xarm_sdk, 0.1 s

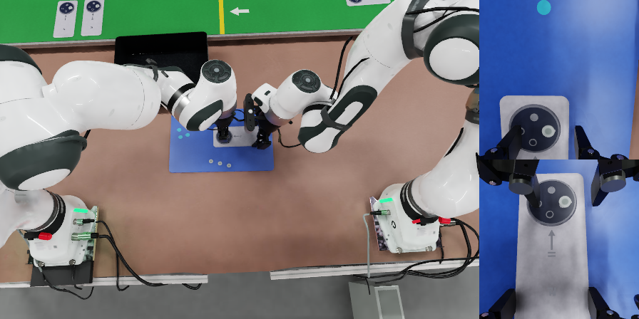R 256 -75 9, 0 33 -94, 100 1 0, 73. L 272 28 26, 1 0 -100, 100 0 1, 55. Camera -158 -8 1029, 31 -1 -95, -4 -100 0
right.set_servo_cartesian([256.3, -75.3, 8.7, -180.0, -19.6, 90.5])
right.set_gripper_position(696)
left.set_servo_cartesian([272.1, 27.8, 25.8, 179.7, 0.1, 90.0])
left.set_gripper_position(525)

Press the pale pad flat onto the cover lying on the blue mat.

right.set_servo_cartesian([256.1, -75.1, 8.8, -180.0, -19.5, 90.5])
right.set_gripper_position(571)
left.set_servo_cartesian([271.2, 28.7, 36.7, 180.3, -0.2, 90.0])
left.set_gripper_position(850)
